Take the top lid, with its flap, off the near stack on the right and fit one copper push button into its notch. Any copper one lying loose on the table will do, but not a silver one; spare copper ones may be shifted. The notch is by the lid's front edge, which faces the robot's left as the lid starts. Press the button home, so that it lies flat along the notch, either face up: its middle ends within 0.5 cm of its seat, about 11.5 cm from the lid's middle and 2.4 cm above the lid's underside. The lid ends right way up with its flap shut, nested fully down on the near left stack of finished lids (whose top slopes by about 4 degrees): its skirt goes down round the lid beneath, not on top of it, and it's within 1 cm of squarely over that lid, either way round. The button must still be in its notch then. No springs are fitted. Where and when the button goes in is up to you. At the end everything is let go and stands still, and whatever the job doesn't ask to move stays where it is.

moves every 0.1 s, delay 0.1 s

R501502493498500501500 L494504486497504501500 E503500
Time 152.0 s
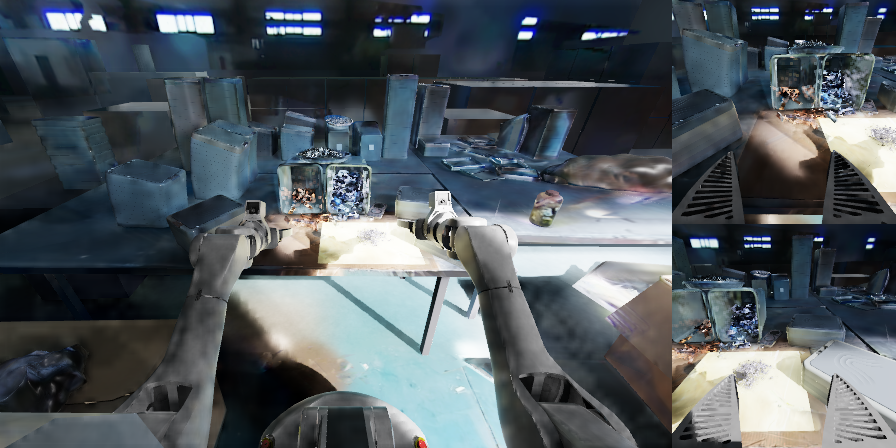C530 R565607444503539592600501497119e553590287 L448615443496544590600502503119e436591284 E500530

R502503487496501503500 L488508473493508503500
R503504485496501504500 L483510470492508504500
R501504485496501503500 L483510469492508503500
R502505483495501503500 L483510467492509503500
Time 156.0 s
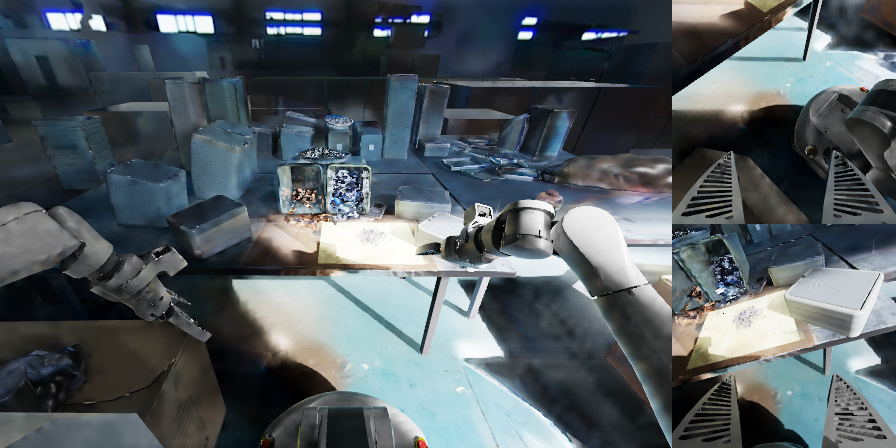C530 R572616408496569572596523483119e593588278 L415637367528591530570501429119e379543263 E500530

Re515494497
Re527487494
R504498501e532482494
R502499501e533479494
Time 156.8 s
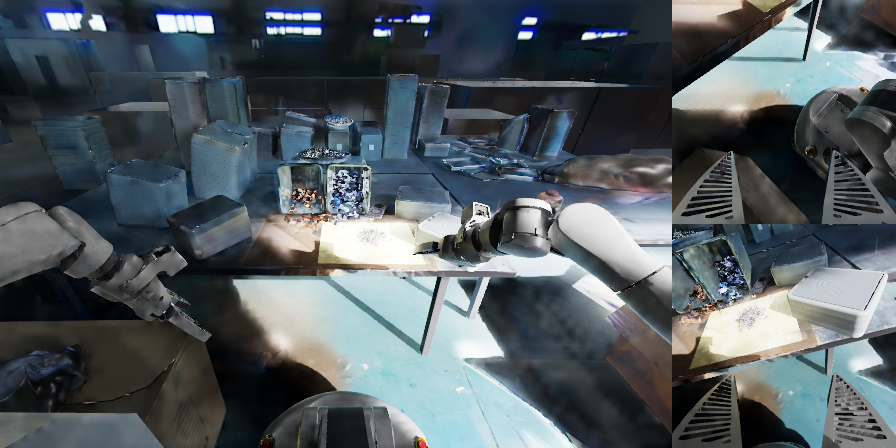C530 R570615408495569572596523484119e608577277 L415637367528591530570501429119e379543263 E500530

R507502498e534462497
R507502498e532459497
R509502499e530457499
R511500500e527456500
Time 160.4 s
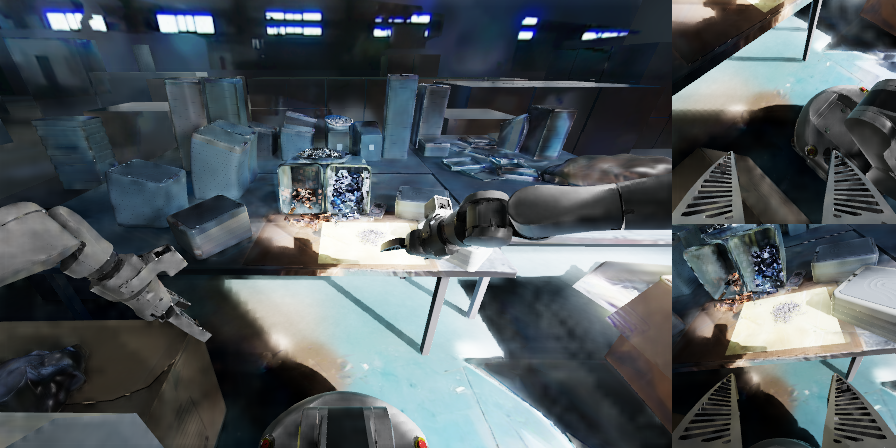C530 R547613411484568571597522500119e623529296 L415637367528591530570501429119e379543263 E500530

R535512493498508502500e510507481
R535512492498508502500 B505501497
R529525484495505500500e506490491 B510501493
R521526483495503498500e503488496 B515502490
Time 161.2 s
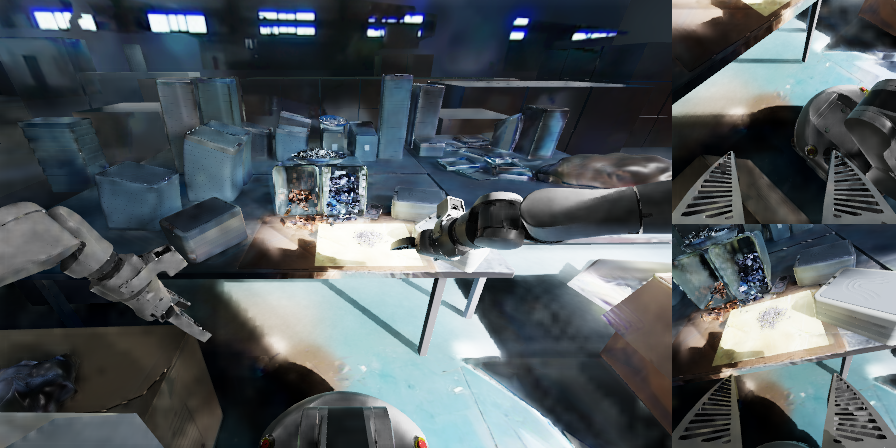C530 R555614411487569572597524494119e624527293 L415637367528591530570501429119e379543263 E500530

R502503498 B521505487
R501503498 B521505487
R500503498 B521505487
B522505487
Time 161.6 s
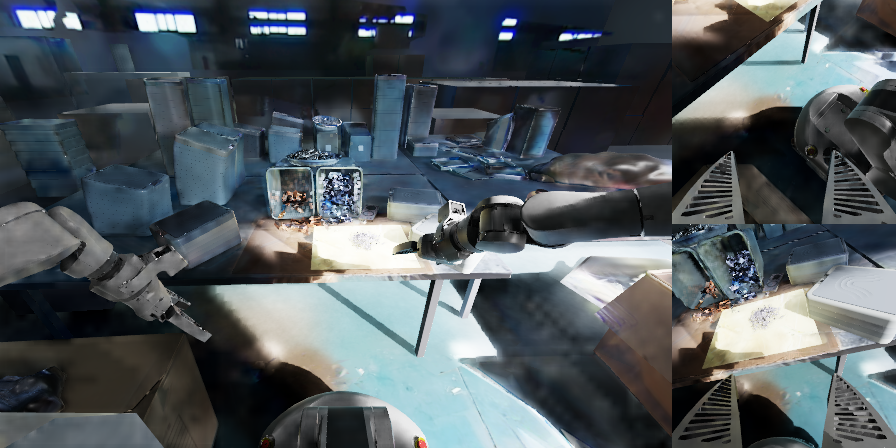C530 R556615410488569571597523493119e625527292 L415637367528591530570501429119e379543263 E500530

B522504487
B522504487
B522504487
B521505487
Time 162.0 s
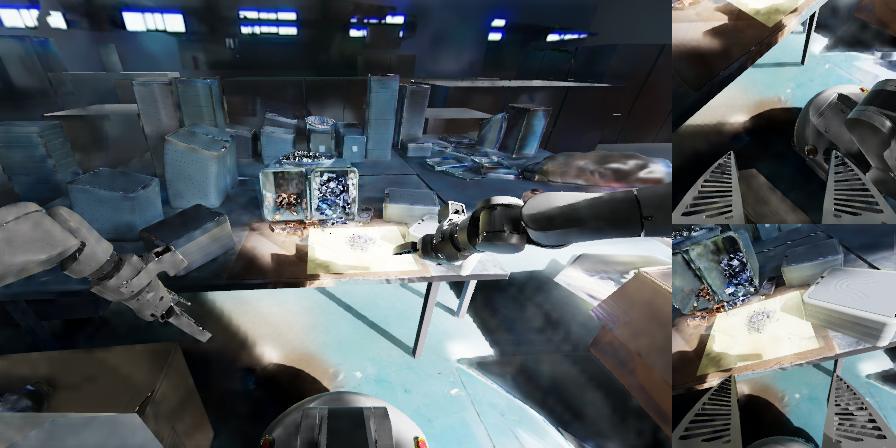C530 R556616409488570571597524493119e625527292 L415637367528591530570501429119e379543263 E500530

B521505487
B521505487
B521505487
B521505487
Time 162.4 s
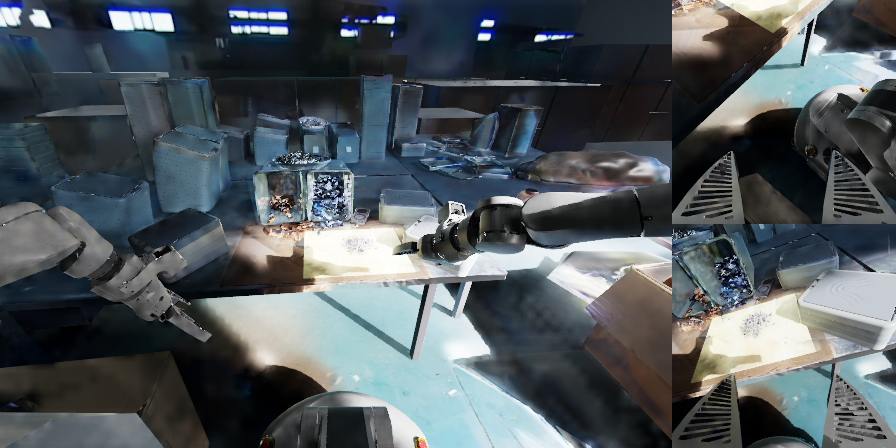C530 R556616409488570571597524493119e625527292 L415637367528591530570501429119e379543263 E500530

B521505487
B521505487
B521505487
B521505487
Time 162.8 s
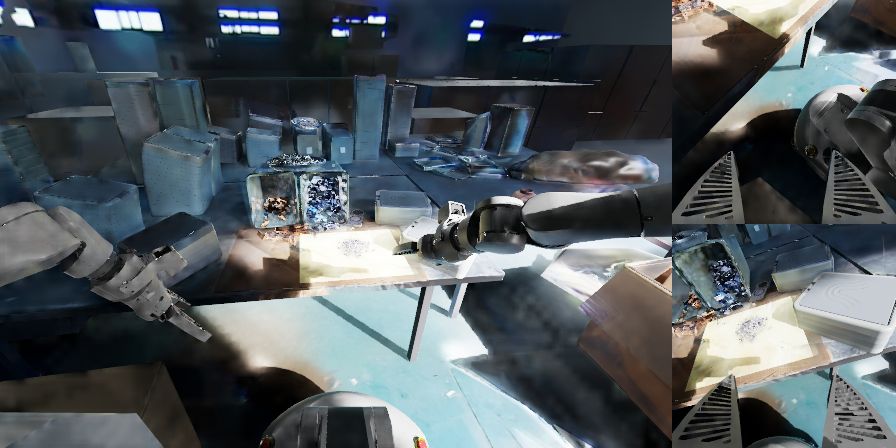C530 R556616409488570571597524493119e625527292 L415637367528591530570501429119e379543263 E500530

B521505487
B521504487
B521504487
B521504487
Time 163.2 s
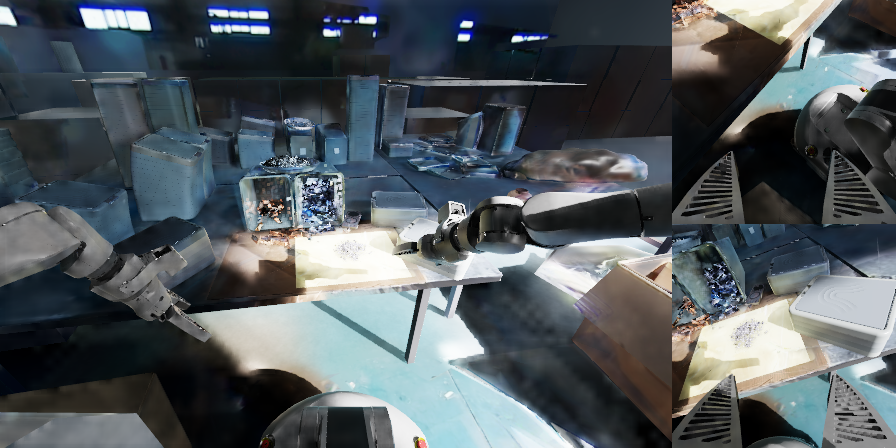C530 R556616409488570571597524493119e625527292 L415637367528591530570501429119e379543263 E500530

B521504487
B522504488
B522504487
B522504487
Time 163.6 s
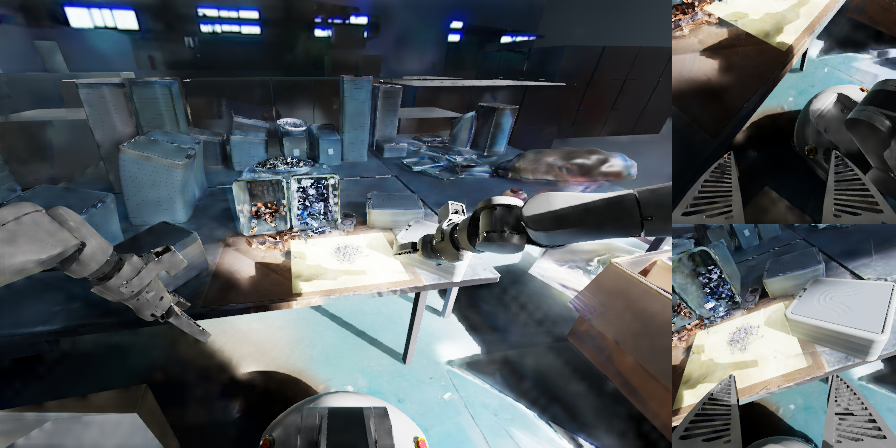C530 R556616409488570571597524493119e625527292 L415637367528591530570501429119e379543263 E500530

B522504487
B521503487
B521503487
B521503487
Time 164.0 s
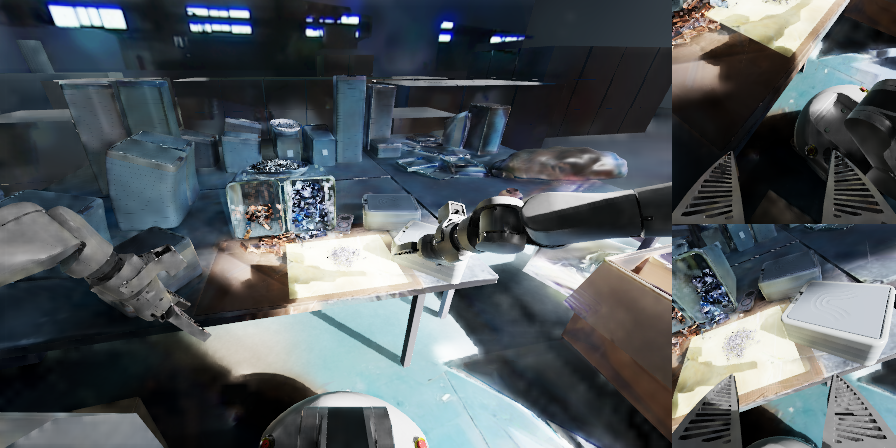C530 R556616409488570571597524493119e625527292 L415637367528591530570501429119e379543263 E500530

B521502487
B522502487
B522502487
B522501487
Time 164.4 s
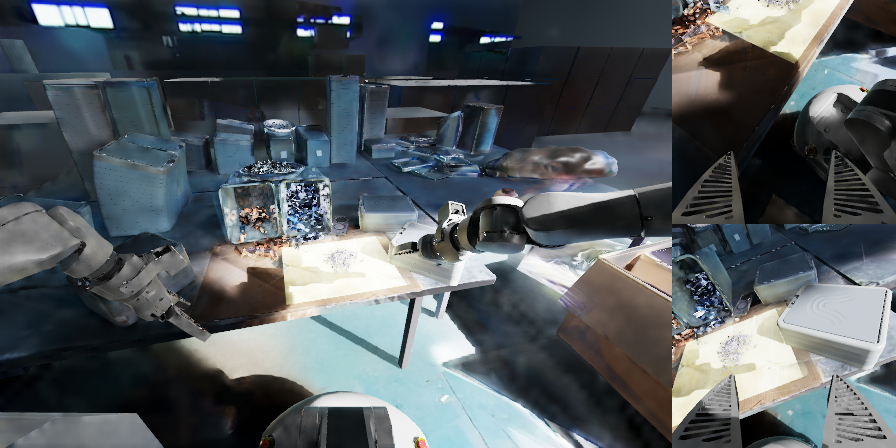C530 R556616409488570571597524493119e625527292 L415637367528591530570501429119e379543263 E500530

B522501487
B522501487
B522501487
B522501487
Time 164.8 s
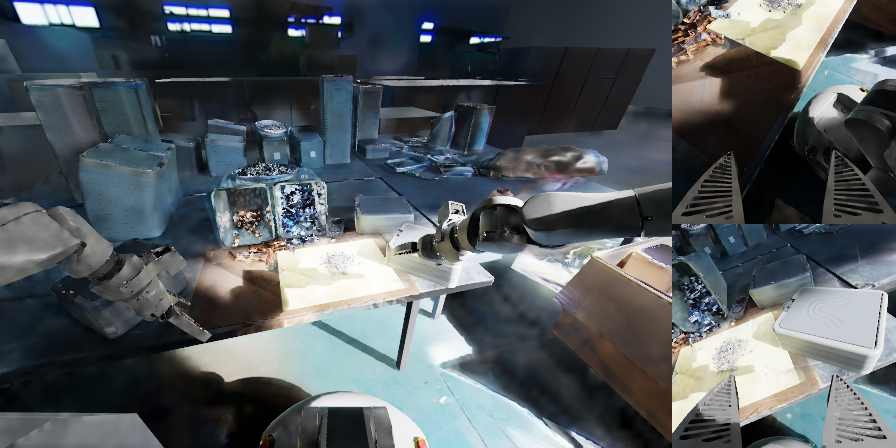C530 R556616409488570571597524493119e625527292 L415637367528591530570501429119e379543263 E500530

B522501487
B522501487
B522501487
B522501487
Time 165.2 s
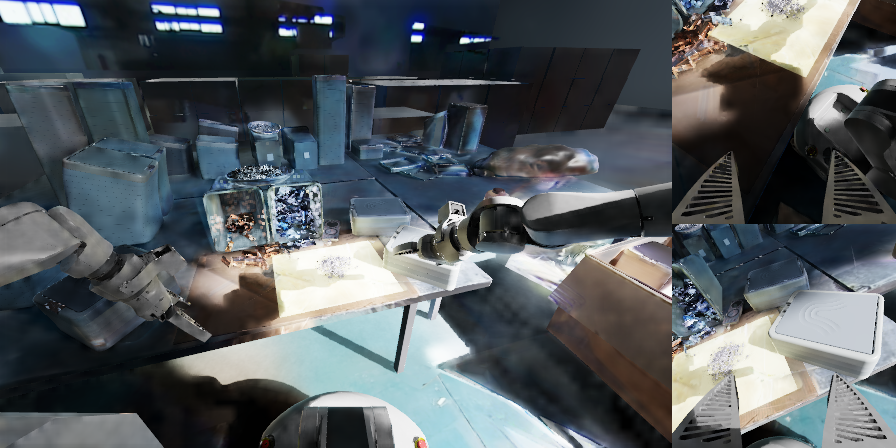C530 R556616409488570571597524493119e625527292 L415637367528591530570501429119e379543263 E500530

B522501487
B522501487
B522501487
B522501487
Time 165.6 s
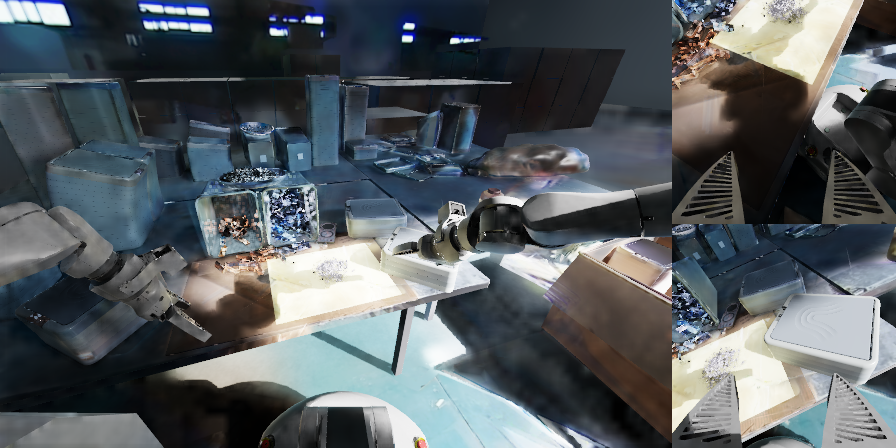C530 R556616409488570571597524493119e625527292 L415637367528591530570501429119e379543263 E500530

B522501487
B522501487
B522501487
B522501487
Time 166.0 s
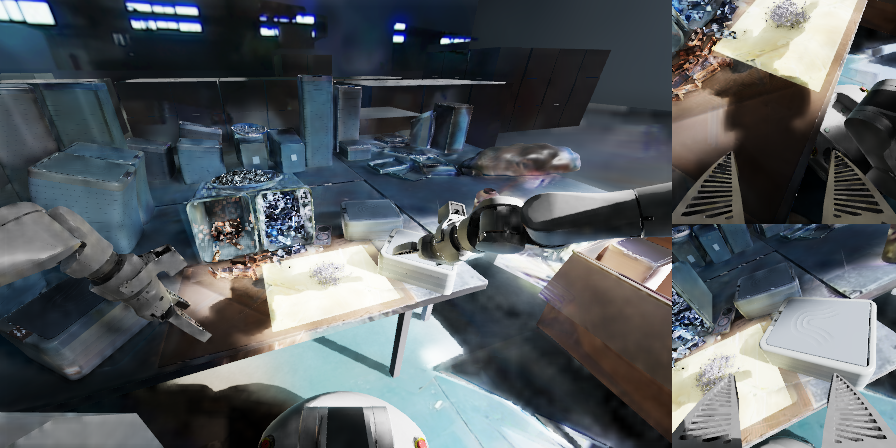C530 R556616409488570571597524493119e625527292 L415637367528591530570501429119e379543263 E500530

B522501487
B522501487
B522501487
B522501487
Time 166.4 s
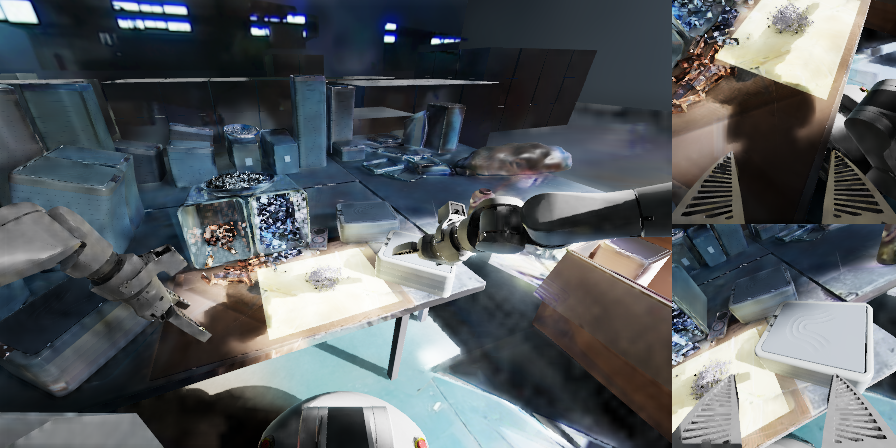C530 R556616409488570571597524493119e625527292 L415637367528591530570501429119e379543263 E500530

B522502487
B522502487
B522502487
B522501487
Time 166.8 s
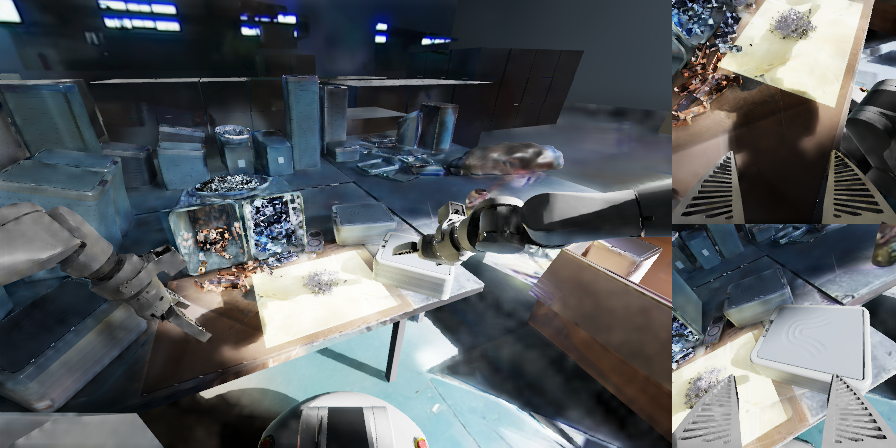C530 R556616409488570571597524493119e625527292 L415637367528591530570501429119e379543263 E500530

B522501487
B522501487
B522501487
B522501487
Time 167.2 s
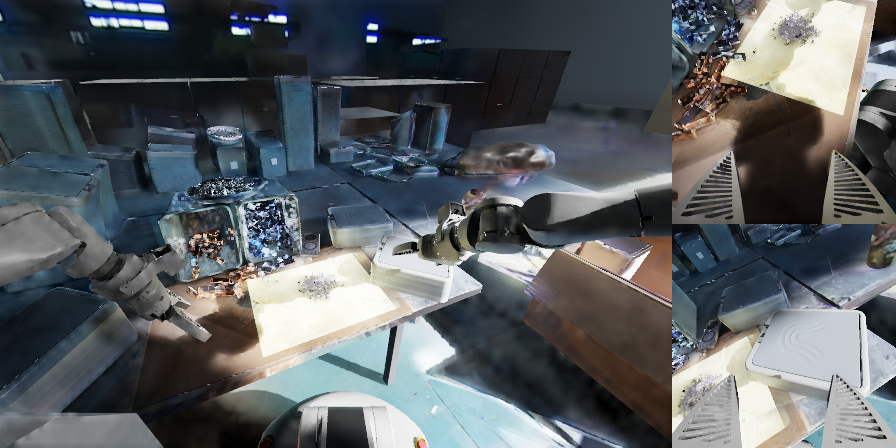C530 R556616409488570571597524493119e625527292 L415637367528591530570501429119e379543263 E500530

B522501487
B522501487
B522502487
B522502488
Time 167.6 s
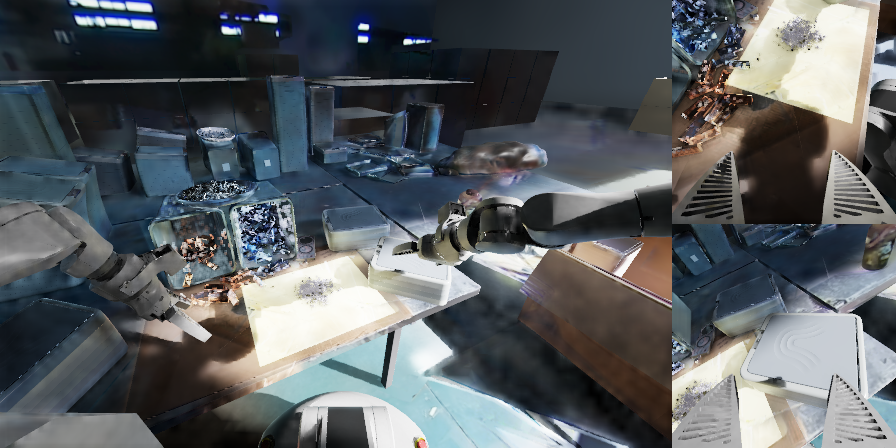C530 R556616409488570571597524493119e625527292 L415637367528591530570501429119e379543263 E500530

B522502488
B522502487
B522501487
B522501487
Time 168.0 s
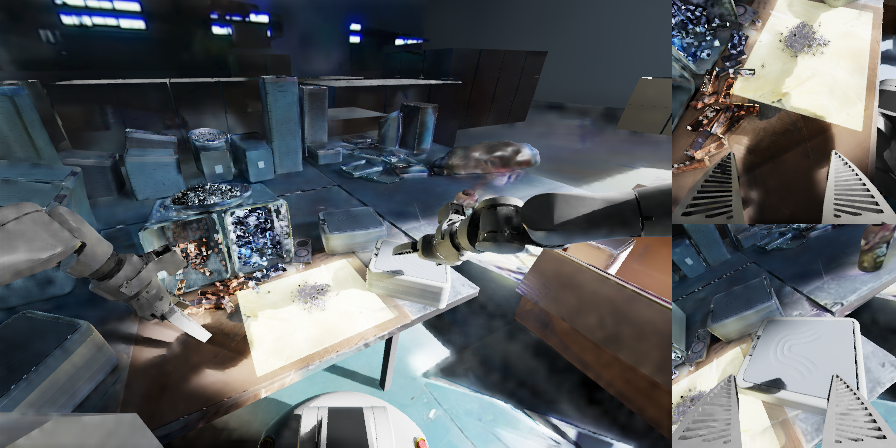C530 R556616409488570571597524493119e625527292 L415637367528591530570501429119e379543263 E500530

B522501487
B523501487
B523502487
B523502487
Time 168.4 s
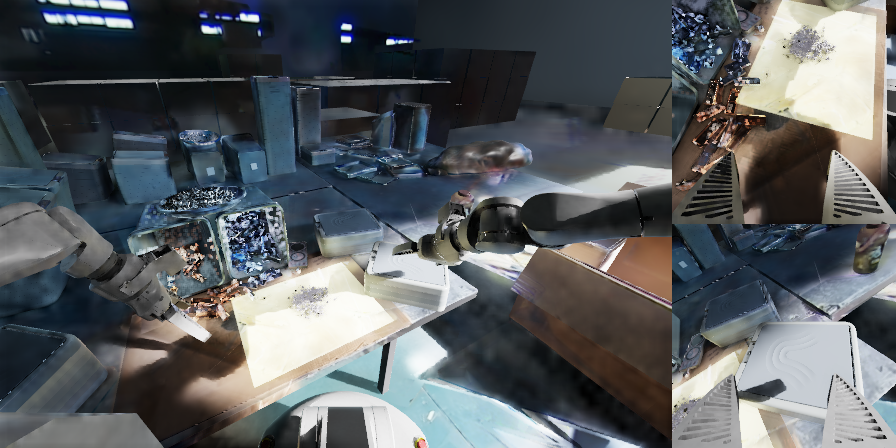C530 R556616409488570571597524493119e625527292 L415637367528591530570501429119e379543263 E500530

B522502487
B522501487
B522501487
B522501487
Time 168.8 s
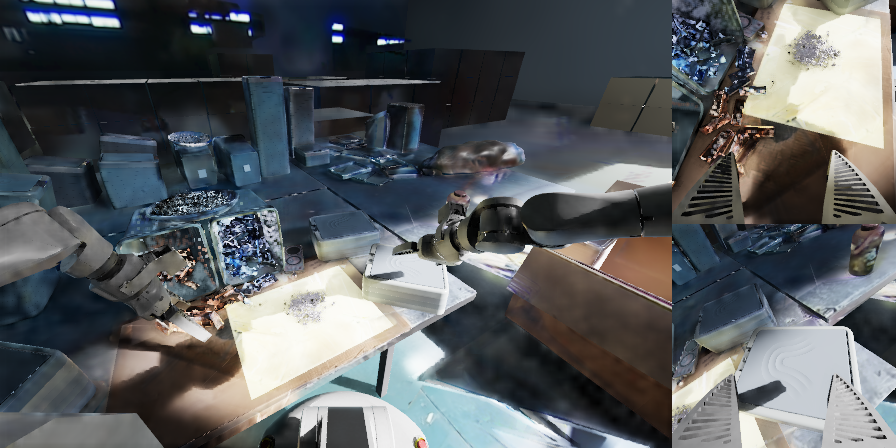C530 R556616409488570571597524493119e625527292 L415637367528591530570501429119e379543263 E500530

B522502487
B522502487
B522502487
B523502487
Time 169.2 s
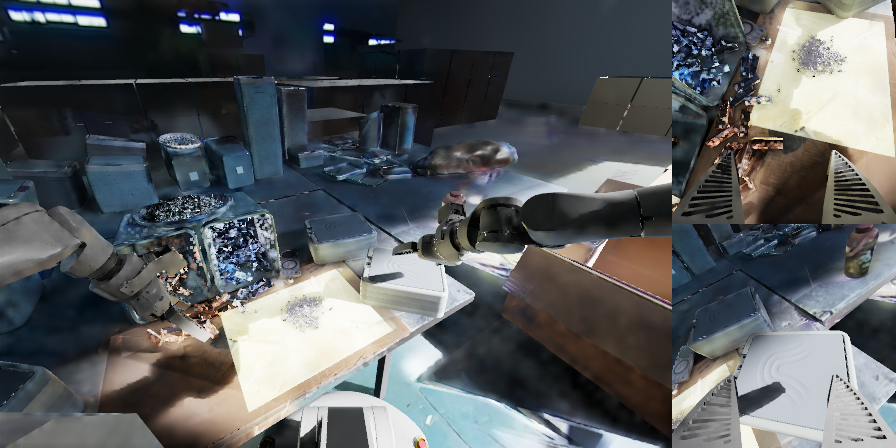C530 R556616409488570571597524493119e625527292 L415637367528591530570501429119e379543263 E500530

B523501487
B523501487
B523501487
B522502487
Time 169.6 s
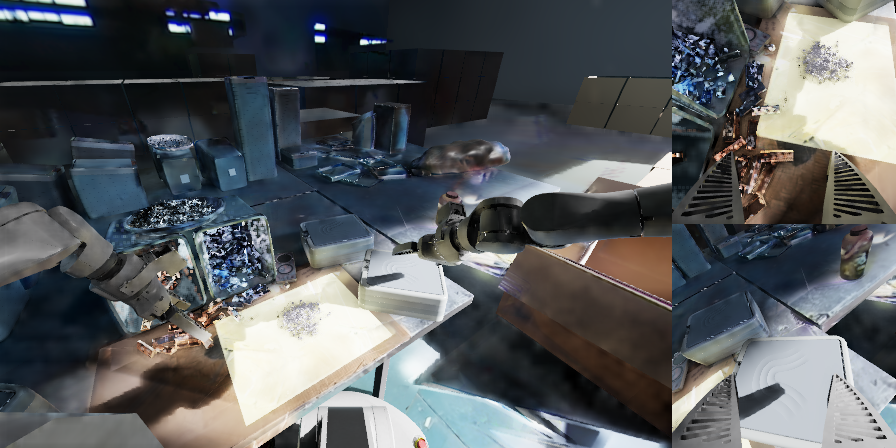C530 R556616409488570571597524493119e625527292 L415637367528591530570501429119e379543263 E500530

B522502487
B522502487
B517501491
B512501494
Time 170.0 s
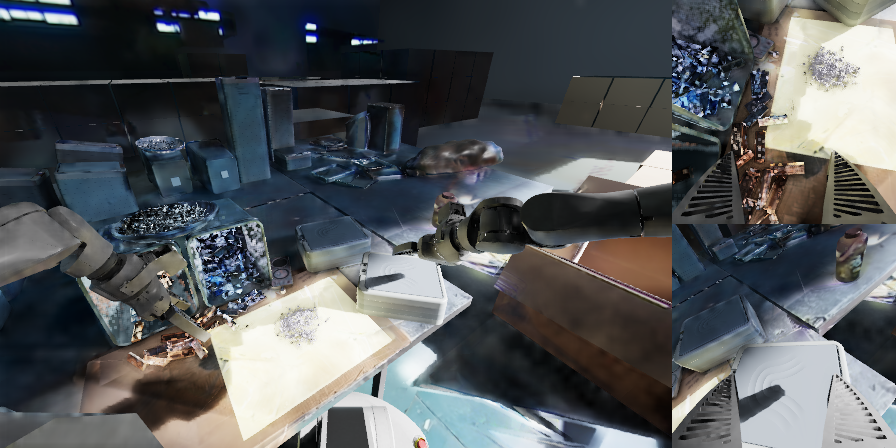C530 R556616409488570571597524493119e625527292 L415637367528591530570501429119e379543262 E500530

B508500497
hold
hold
hold
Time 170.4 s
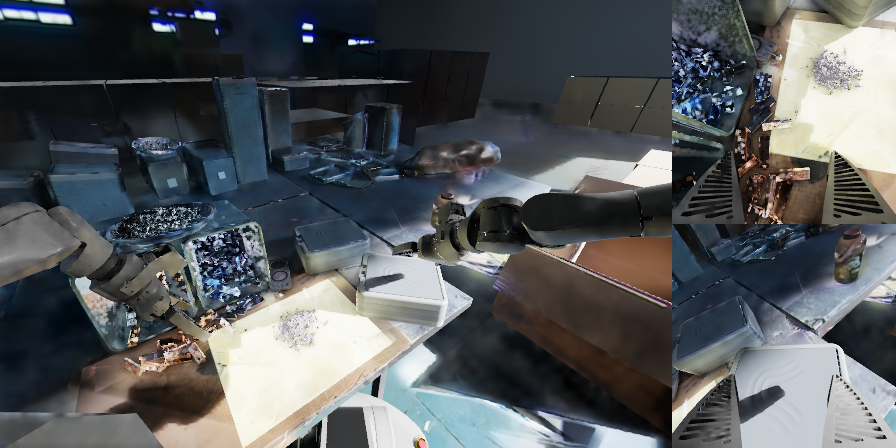C530 R556616409488570571597524493119e625527292 L415637367528591530570501429119e379543263 E500530

hold
L498507505500500500473
L496514510500499500473
L495514515501499500463
L494513517501499500475
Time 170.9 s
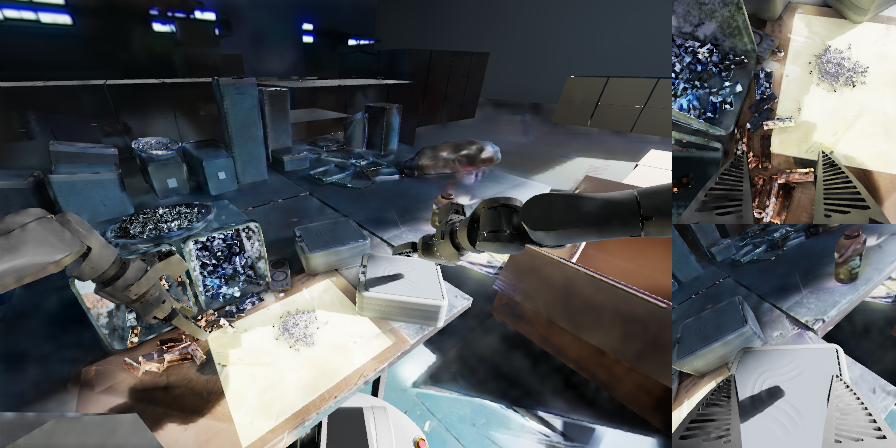C530 R556616409488570571597524493119e625527292 L415641368528591529571501429082e380545265 E500530

L494514517501498500463
L495514517502498500475
L498509511501499500491
L499510505500500500496
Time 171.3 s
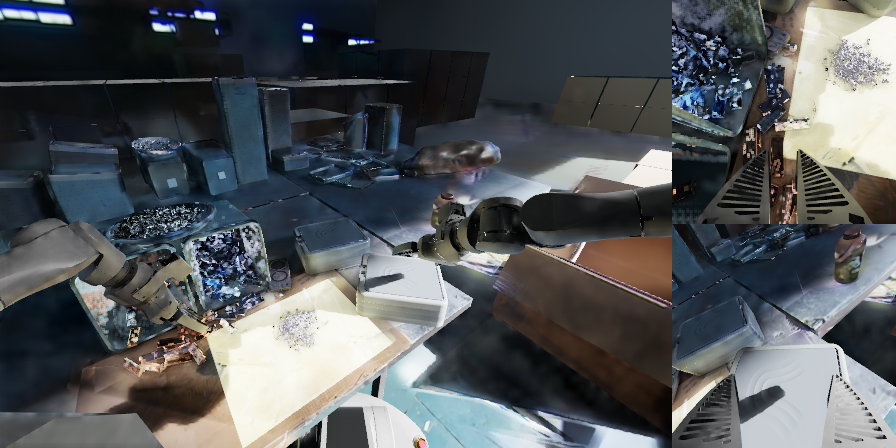C530 R556616409488570571597524493119e625527292 L412648374528591530572501431035e382548269 E500530

L499511504501500500495
L500512502
L500512501
L499511500
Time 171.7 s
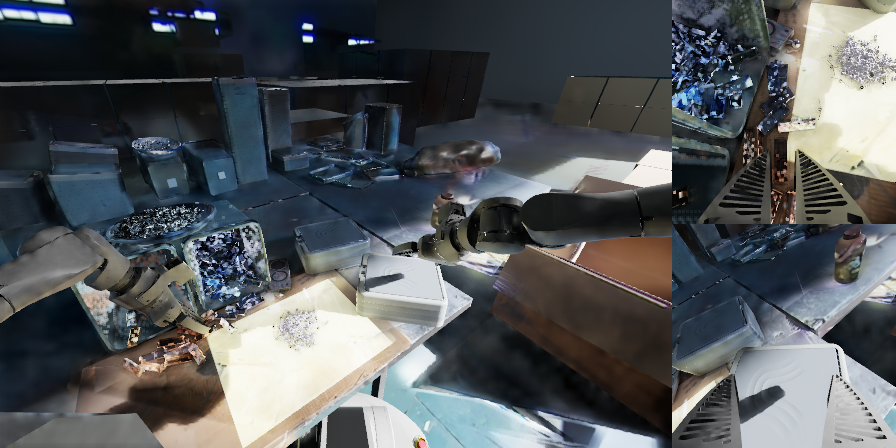C530 R556616409488570571597524493119e625527292 L412652375528591531572502431030e383550270 E500530

L499507501
L499506501
L500507501
L500507501
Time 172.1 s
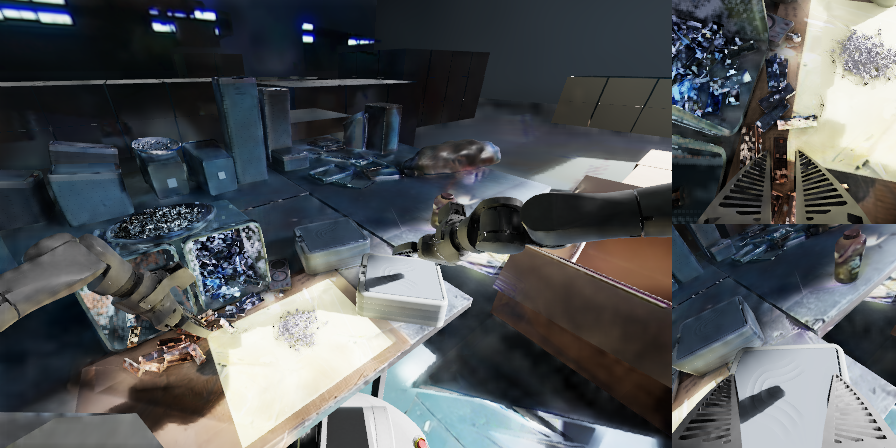C530 R556616409488570571597524493119e625527292 L412655375528591531572501431030e383552270 E500530

L500506500
L499503501
L499502500
hold
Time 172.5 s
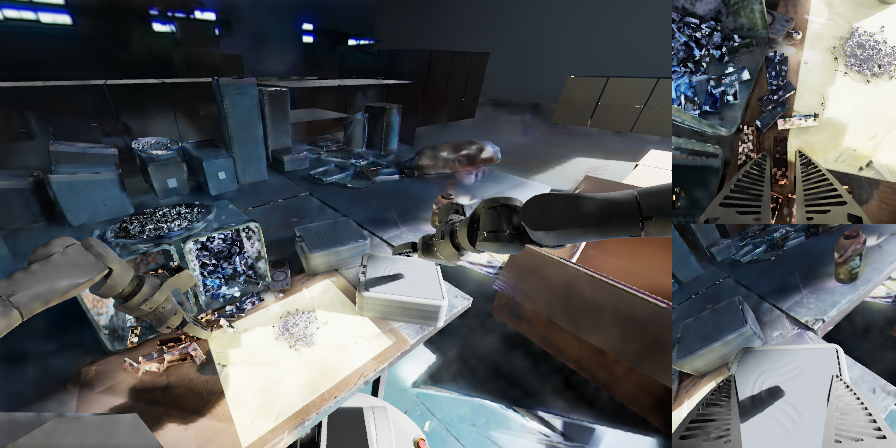C530 R556616409488570571597524493119e625527292 L412656375528591531572501431030e384552271 E500530

hold
hold
L500501500500500500479
L500501500500500500479
L500501500500500500494
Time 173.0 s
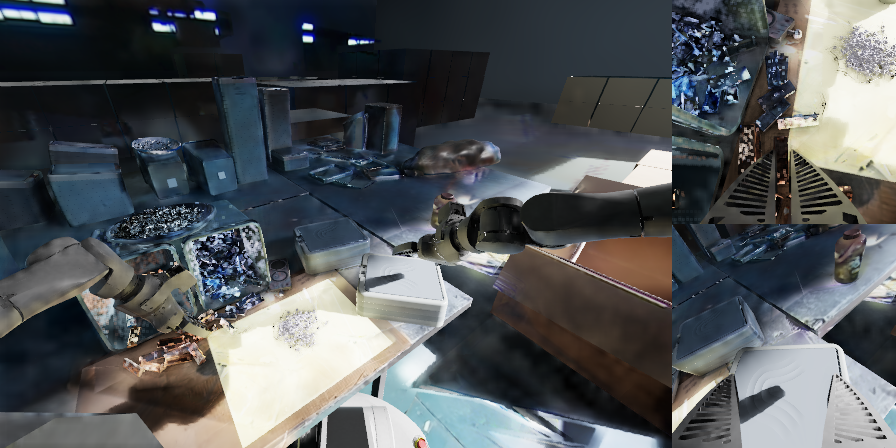C530 R556616409488570571597524493119e625527292 L412656375528591531572502431014e384552271 E500530

hold
hold
hold
R504500500 L500485500
R507500500499501500500 L500470500
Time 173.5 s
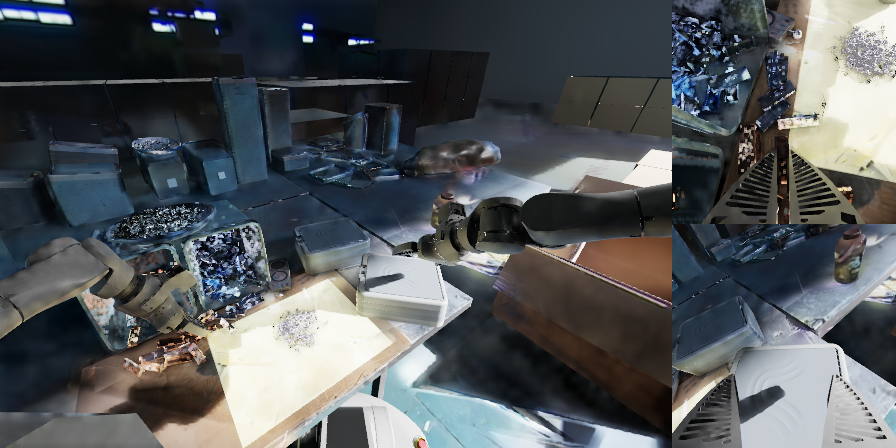C530 R556616409488570571597524493119e625527292 L412656375528591531572502431011e383552271 E500530

R506500500 L500473501
R506500499 L507476503500499500500
R507501499499501500500 L516471506500497500500
R506501499 L515472507
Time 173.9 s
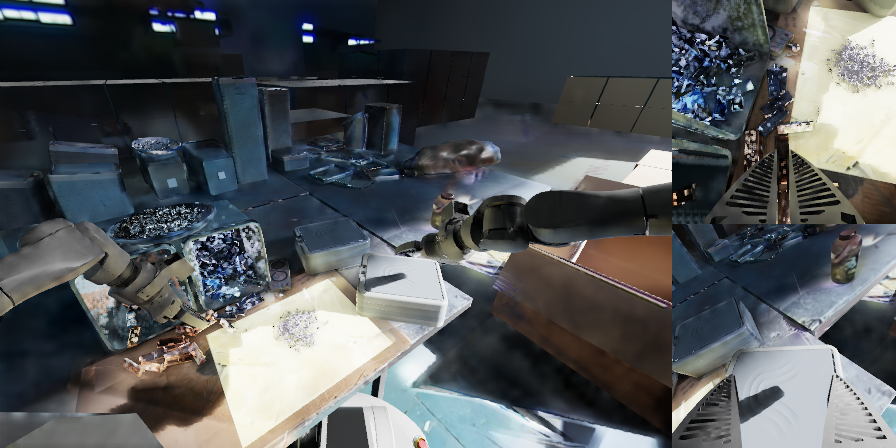C530 R558615410489570571597524492119e625527291 L414646375527591531573502432011e382549271 E500530

R505501499 L522481510501497499500
R506501499499501501500 L530488512500495499500
R507501499 L536489514500495499500e509508520
R504501498 L522489512501497500500
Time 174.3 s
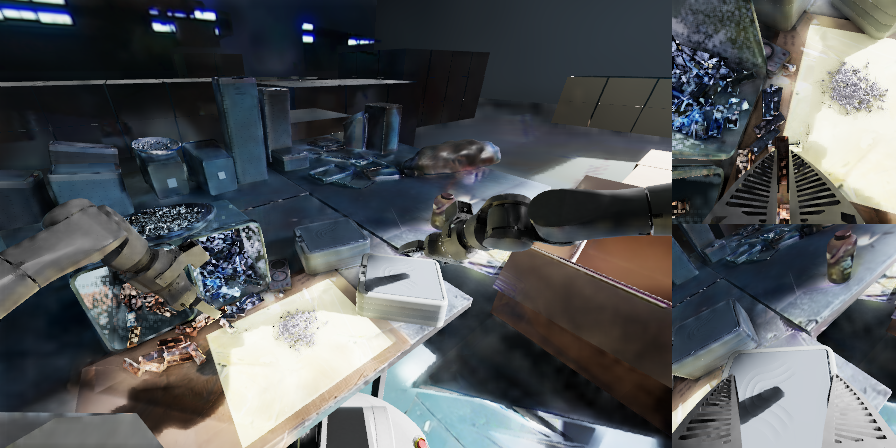C530 R560615410489570570597524491119e626527291 L423641379525592532577501436011e384550275 E500530

R504502498 L522489511501497500500
R505502498499501500500 L529491512500496500500
R506501499 L536489514501495499500
R504501499 L524490511501497499500
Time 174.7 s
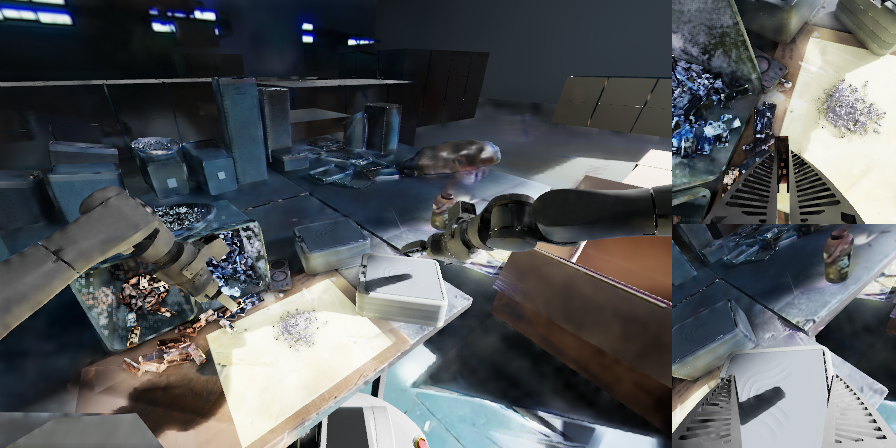C530 R562616410489571570596525490119e626527290 L434639382523592533580501439011e387552282 E500530

R505501499 L518488514502495501500e498469518
R506501498499501500500e501494499 L522484518502494501500
R507501498e501493499 L528482521502493501500
R502495503 L516484517502496500500
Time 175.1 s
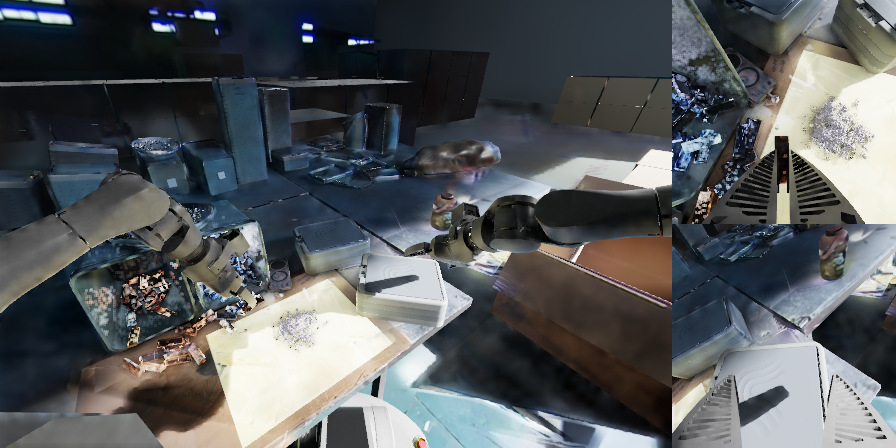C530 R564617409490572569596524488119e626526289 L445638385522592533583500445011e388544290 E500530

R503497503 L518486516502497500500
R505500500500501501500 L528490514501496500500
R506501499 L535489515501495500500
R504501499 L522491511501497500500
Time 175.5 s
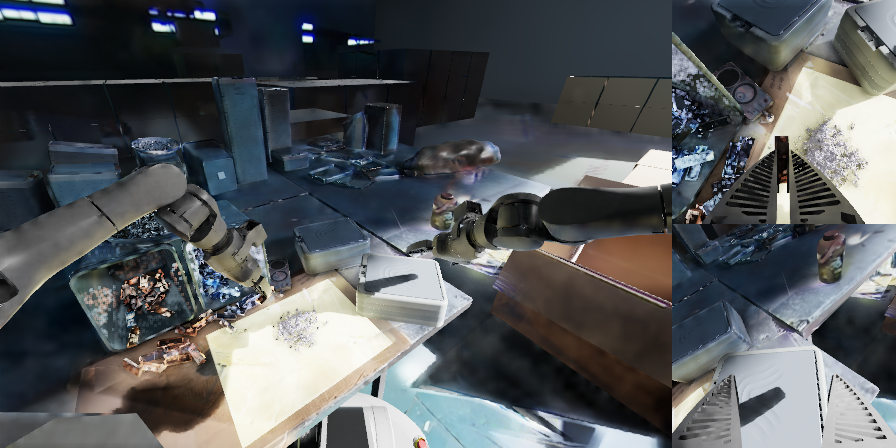C530 R566616410491571570596525488119e627525289 L454634391519591536587502451011e393542298 E500530

R504501499499501500500 L523493509500498499500e511494515
R505501499 L529492510500496499500e515492520
R506501499 L533485519502494499500
R505501499 L522489513501497499500
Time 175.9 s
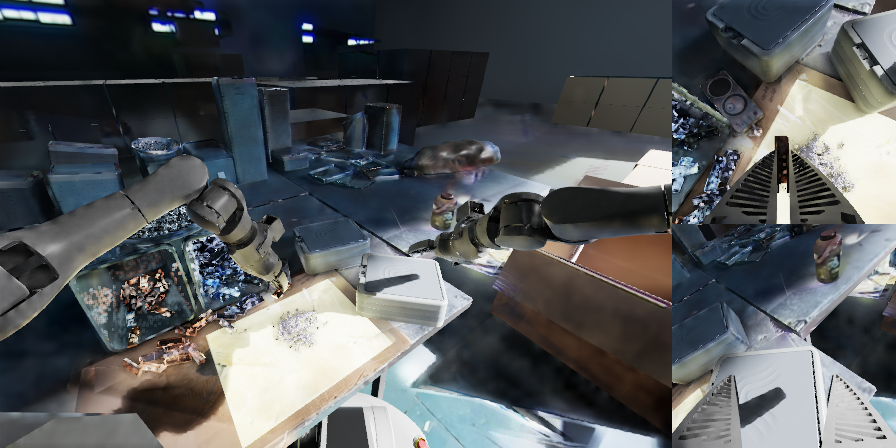C530 R568616410491571570596525487119e627525288 L465633394516592537590502456011e399542305 E500530

R504501499499501501500e500494500 L524492510501498499500
R505501499e500493500 L530492511500496500500e517486520
R505495503 L538490513500495499500e522482523
R503497502 L521483518503496499500
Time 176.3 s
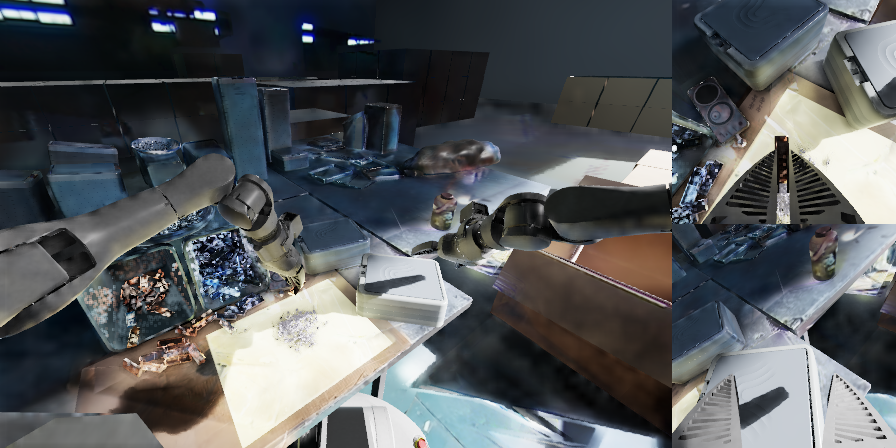C530 R570617409491572569596525486119e627524288 L475632397514592537592502460011e406540312 E500530

R504500500499501500500 L522487513502497499500
R505501499 L529492511500496500500
R506500499 L538490513500495499500e528483521
R504500499 L526491509501497499500e516479514
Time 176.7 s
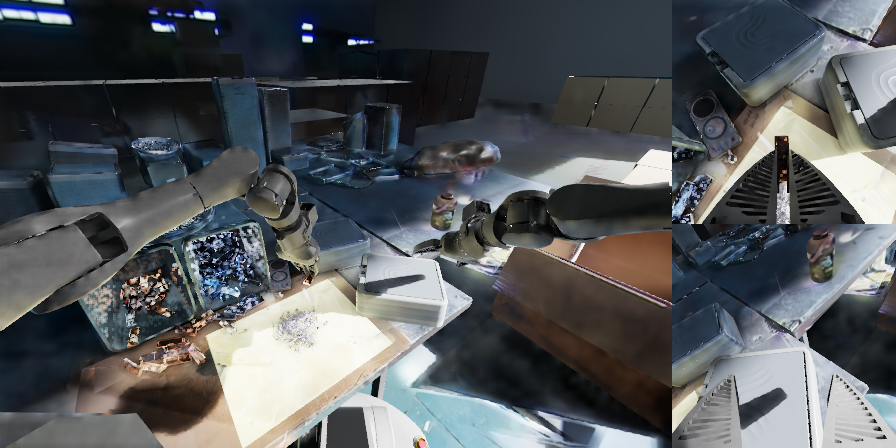C530 R571616410492572569595526485119e627523287 L485629402512592538594502466011e413537318 E500530

L522483516502496499500
L530487514501496499500
L538489513501495499500
Re499493502 L525492508500497499500e521479511
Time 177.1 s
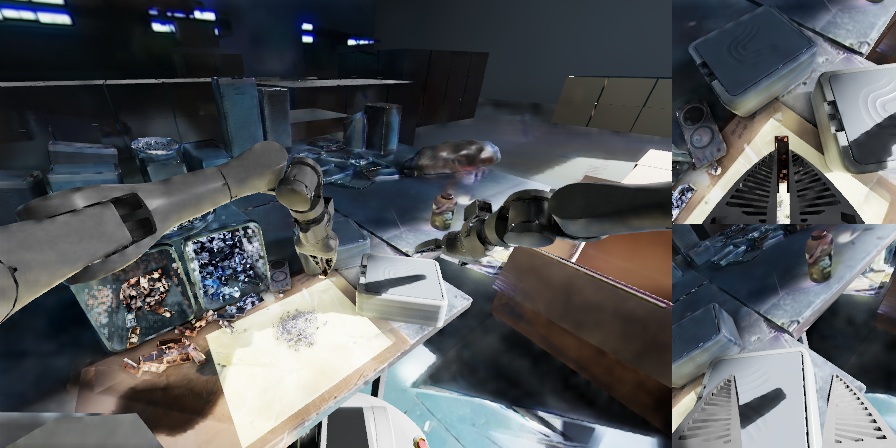C530 R572616410492572569595525484119e628523287 L496627406509592539596502472011e423531323 E500530

Re499493503 L524487514501497499500
R499494505 L531490514501496499500
L535494511501496499500
L531499510500497499500
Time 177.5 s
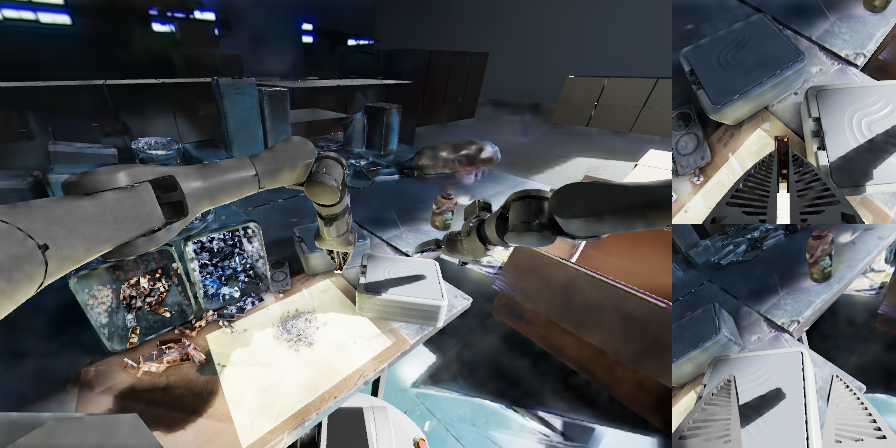C530 R572616410492572568596525485119e627522287 L506625411507591540597502477011e434526328 E500530

L527503509500497499500e533486505
L524504507e530485503
L517496508
L514498505501499499500
